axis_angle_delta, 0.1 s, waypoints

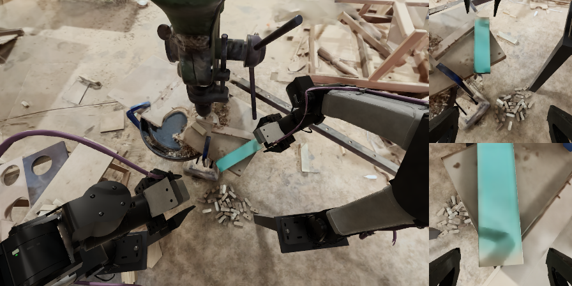R 284 -193 60, -7 55 -83, 92 37 16, 68. L 126 59 190, 29 -73 -63, -93 -37 0, 72. Camera 86 -7 614, 34 -4 -94, -10 -100 1

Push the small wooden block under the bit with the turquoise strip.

right position: 0.1 0.5 -1.4; rotation: -0.12 0.68 0.73 1.3
left position: 0.0 0.0 0.0; rotation: -0.77 -0.53 -0.36 0.5; gripper: 7.1
